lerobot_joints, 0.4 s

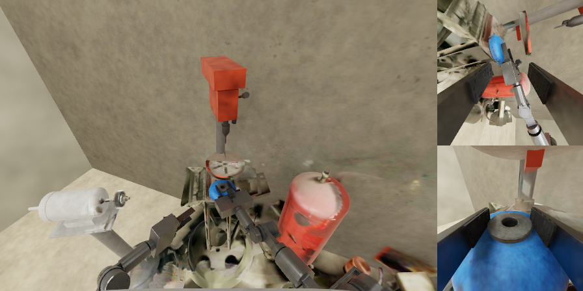R joints 129 -98 -119 -34 20 -9 -7, 703 -12 941, 91 39 -13, 39 -92 0, 60. L joints -70 -96 117 -118 -24 29 -36, 491 131 1005, 76 -62 -19, -3 -32 95, 54. Torso joints 400. Base. Camera 55 1 1673, 81 1 -58, 0 -100 -1
{"right_j1.pos": 128.9, "right_j2.pos": -98.4, "right_j3.pos": -119.0, "right_j4.pos": -34.5, "right_j5.pos": 19.7, "right_j6.pos": -9.4, "right_j7.pos": -7.1, "right_grip.pos": 64, "left_j1.pos": -70.4, "left_j2.pos": -96.0, "left_j3.pos": 116.9, "left_j4.pos": -117.7, "left_j5.pos": -24.4, "left_j6.pos": 29.1, "left_j7.pos": -36.3, "left_grip.pos": 57, "t1.pos": 400.0, "forward.pos": 0.0, "left.pos": 0.0, "turn_left.pos": 0.0}

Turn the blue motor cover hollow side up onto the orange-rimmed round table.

{"right_j1.pos": 127.1, "right_j2.pos": -98.1, "right_j3.pos": -117.3, "right_j4.pos": -39.2, "right_j5.pos": 19.5, "right_j6.pos": -4.8, "right_j7.pos": -9.2, "right_grip.pos": 21, "left_j1.pos": -70.4, "left_j2.pos": -96.2, "left_j3.pos": 117.0, "left_j4.pos": -117.7, "left_j5.pos": -24.1, "left_j6.pos": 29.2, "left_j7.pos": -36.3, "left_grip.pos": 58, "t1.pos": 400.0, "forward.pos": -0.2, "left.pos": -0.1, "turn_left.pos": 0.0}
